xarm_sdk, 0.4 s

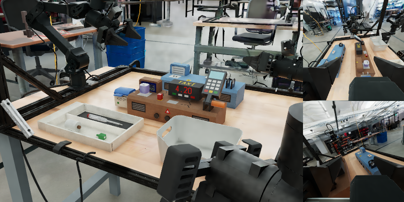R 71 -228 197, 32 95 0, 90 -31 -32, 80. L 2 181 244, 2 -92 -38, -100 2 -9, 80. Camera -844 -372 426, 81 45 -38, 49 -87 -1
right.set_servo_cartesian([70.9, -227.9, 197.4, -89.8, -71.6, -19.2])
right.set_gripper_position(850)
left.set_servo_cartesian([2.4, 181.2, 243.8, -166.8, -66.9, -103.1])
left.set_gripper_position(850)

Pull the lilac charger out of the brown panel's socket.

right.set_servo_cartesian([71.0, -227.9, 197.2, -89.8, -71.6, -19.1])
left.set_servo_cartesian([-13.1, 146.4, 220.2, -152.1, -36.0, -130.9])
